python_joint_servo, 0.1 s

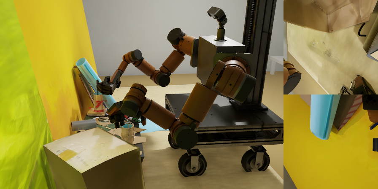R joints 136 -89 99 86 33 -82 38, 667 -380 224, 93 -37 5, -37 -93 -1, 12, tips -94 -82 141, -83 -95 138, -54 -105 136, -38 -90 42, -19 -109 35. L joints -116 -79 -112 97 -50 -93 -139, 447 224 184, -51 31 -80, 76 -27 -59, 151, tips -95 46 167, -181 205 114, -158 229 110, -37 91 42, -19 109 34. Camera 561 1713 911, -10 -93 -34, -99 10 0
right.servo_j([2.371, -1.561, 1.727, 1.499, 0.577, -1.426, 0.659])
right.gripper.move(0.012)
right.move_thumb(-0.094, -0.082, 0.141)
right.move_index(-0.083, -0.095, 0.138)
right.move_middle(-0.054, -0.105, 0.136)
right.move_ring(-0.038, -0.090, 0.042)
right.move_little(-0.019, -0.109, 0.035)
left.servo_j([-2.017, -1.381, -1.958, 1.701, -0.880, -1.631, -2.432])
left.gripper.move(0.151)
left.move_thumb(-0.095, 0.046, 0.167)
left.move_index(-0.181, 0.205, 0.114)
left.move_middle(-0.158, 0.229, 0.110)
left.move_ring(-0.037, 0.091, 0.042)
left.move_little(-0.019, 0.109, 0.034)

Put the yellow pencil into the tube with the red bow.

right.servo_j([2.367, -1.563, 1.729, 1.494, 0.577, -1.420, 0.653])
right.gripper.move(0.011)
right.move_middle(-0.055, -0.105, 0.136)
right.move_ring(-0.037, -0.090, 0.042)
left.gripper.move(0.150)
left.move_thumb(-0.094, 0.047, 0.167)
left.move_middle(-0.158, 0.229, 0.109)
left.move_little(-0.019, 0.110, 0.034)
